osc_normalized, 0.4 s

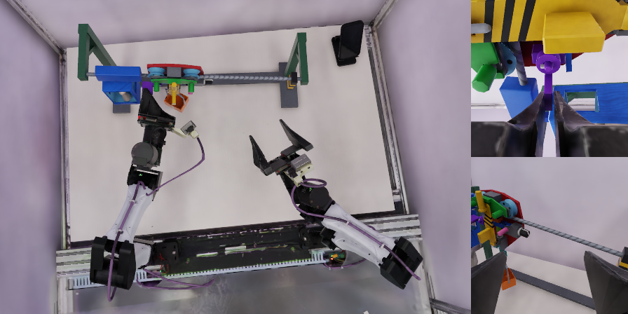R 288 -96 379, 83 37 42, 40 -91 0, 86. L 443 216 325, 96 -25 10, 14 17 -98, 8. Camera 40 21 1391, 19 -3 -98, -10 -99 1

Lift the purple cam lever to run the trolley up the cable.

[0.000, 0.000, 0.000, 0.000, 0.000, 0.000, -1.00, 0.001, 0.000, -0.003, 0.000, 0.000, 0.000, 0.98]
